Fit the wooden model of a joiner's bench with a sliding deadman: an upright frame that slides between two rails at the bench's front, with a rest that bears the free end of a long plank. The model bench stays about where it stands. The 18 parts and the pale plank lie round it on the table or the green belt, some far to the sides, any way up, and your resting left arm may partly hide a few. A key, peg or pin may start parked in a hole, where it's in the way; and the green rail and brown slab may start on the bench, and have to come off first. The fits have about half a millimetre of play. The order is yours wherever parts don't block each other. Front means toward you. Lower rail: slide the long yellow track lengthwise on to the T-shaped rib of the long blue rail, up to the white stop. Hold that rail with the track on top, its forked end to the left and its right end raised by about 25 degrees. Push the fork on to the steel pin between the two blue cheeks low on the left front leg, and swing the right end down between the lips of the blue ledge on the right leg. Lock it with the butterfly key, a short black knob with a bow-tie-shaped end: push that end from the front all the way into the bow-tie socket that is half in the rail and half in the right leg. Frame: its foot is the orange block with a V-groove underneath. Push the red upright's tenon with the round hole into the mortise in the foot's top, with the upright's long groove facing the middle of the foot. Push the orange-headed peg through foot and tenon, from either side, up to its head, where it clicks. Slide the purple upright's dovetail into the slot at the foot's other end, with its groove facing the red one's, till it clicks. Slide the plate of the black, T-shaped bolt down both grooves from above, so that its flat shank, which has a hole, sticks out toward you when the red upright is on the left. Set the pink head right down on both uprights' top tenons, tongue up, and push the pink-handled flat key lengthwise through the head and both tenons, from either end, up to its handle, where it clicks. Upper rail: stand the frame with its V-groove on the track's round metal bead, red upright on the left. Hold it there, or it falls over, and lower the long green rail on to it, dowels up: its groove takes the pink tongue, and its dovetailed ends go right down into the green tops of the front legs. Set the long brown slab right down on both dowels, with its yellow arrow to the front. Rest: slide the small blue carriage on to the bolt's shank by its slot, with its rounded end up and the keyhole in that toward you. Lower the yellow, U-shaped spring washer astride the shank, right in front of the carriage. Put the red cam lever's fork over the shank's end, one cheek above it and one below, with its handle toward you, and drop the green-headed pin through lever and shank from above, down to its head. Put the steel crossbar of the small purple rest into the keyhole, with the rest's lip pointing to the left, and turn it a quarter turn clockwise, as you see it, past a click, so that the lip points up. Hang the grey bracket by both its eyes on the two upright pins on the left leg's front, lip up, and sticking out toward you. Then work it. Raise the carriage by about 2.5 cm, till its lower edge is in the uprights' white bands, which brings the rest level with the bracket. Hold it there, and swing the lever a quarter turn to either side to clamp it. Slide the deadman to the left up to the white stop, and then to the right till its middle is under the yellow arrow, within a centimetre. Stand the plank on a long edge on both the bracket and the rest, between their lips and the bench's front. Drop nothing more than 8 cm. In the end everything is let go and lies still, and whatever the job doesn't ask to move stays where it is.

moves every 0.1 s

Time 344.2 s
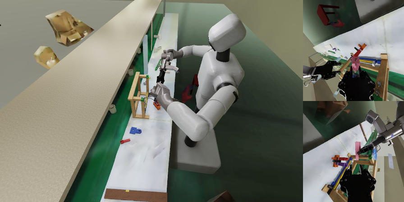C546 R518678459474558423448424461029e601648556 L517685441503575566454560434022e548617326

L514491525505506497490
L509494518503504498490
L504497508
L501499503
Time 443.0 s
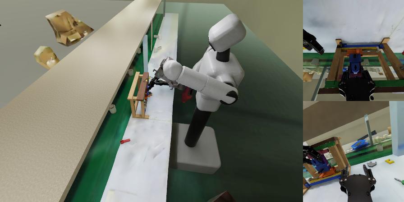C546 R509706512401497511510534594060e631669544 L497690471449586506489501401041e533598393

hold
hold
hold
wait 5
R493489494504496497488 L503495500
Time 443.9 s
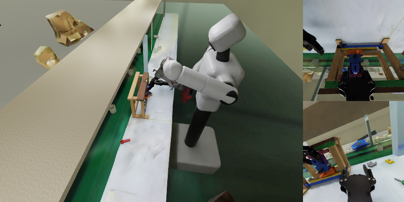C546 R509706512401498510509533594057e630667545 L498691471450586506489501401041e533598392

R487478487508492494488 L506489499
R485476494513487492493 L507484499
R486485503516483489500 L508483499
R489496515519481487500 L507485499
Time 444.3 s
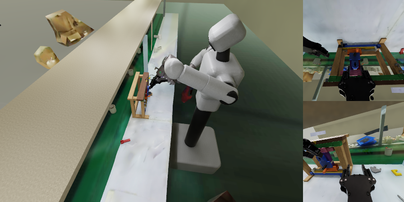C546 R504702510401513490492515599048e627655554 L501685471450586506489500401041e534595391

R492502520519481487500 L506487499
R495509525520482487500 L503490499
R495512528520482487500 L502493500e505490502
R494511529519482487500 L500497500e505491503
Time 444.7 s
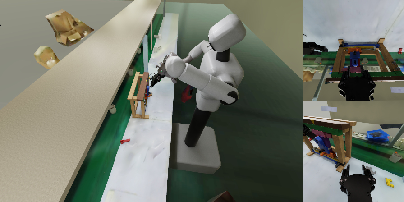C546 R503707517413538469464493593048e624640561 L503682471450586506489501401041e535592391

R493509529519483487500 L498498500
R491506528519483488500
R490503527518483488500
R488500525518483488500
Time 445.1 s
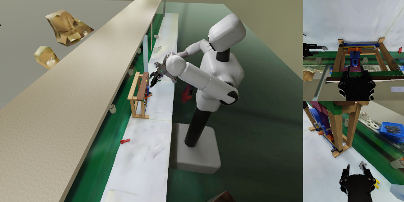C546 R502712527434565462437480575048e619639561 L503682471450586506489501401041e536591391

R486498522517483488500
R484495520517483489500
R484494518517483488500
R483492517517483488500
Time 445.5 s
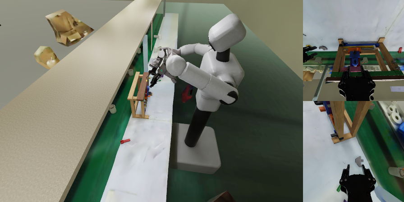C546 R500714534456583466418478553048e608645559 L503682471450586506489501401041e536591391

R481490516517482489500 Le503495502
R483491518517482488500 Le503495502
R485493520517482488500
R489500530517482488500
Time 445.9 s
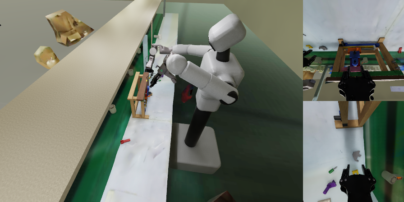C546 R495713544484597483403488519048e587644553 L503682471450586506489501401041e537590392

R494506538517482487500e455467485
R501510543514488490500
R504509543510493494500
R506510530506496497500
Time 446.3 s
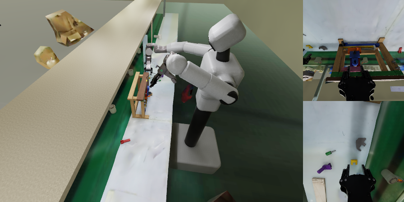C546 R496717559498600498400498501048e575636548 L503682471450586506489501401041e537590392

R504508518503498498500
R501504508e495493498
R500501503e497493499
R500499503
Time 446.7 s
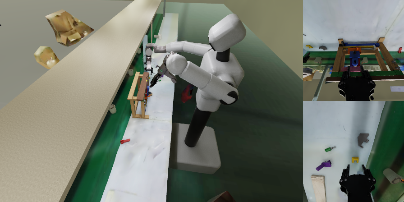C546 R496719562500600499400500499048e574635547 L503682471450586506489501401041e537590392

hold
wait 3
R500509500
R500516500501499500500
R502518500
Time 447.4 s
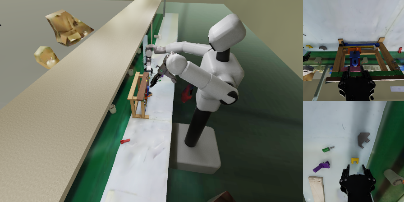C546 R496722563499600500400499499048e573636546 L503682471450586506489501401041e537590392

R501511499
R501509500
R501510500e495497496
R502510500e494496497
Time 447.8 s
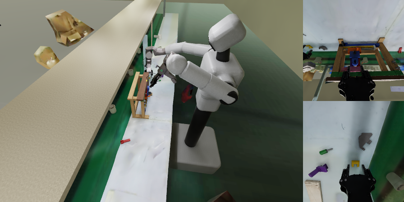C546 R496727562499600500400499499048e572637545 L503682471450586506489501401041e537590392

R501507502
R499506500
R500507499
R501508499
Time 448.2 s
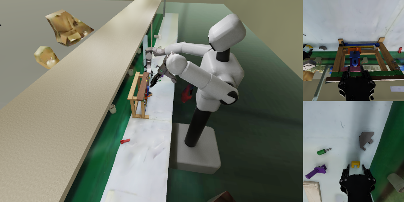C546 R496729563499600501400499499048e571637544 L503682471450586506489501401041e537590392

R501505499
R500502499
R500501499499500499460
R500501499499500500460
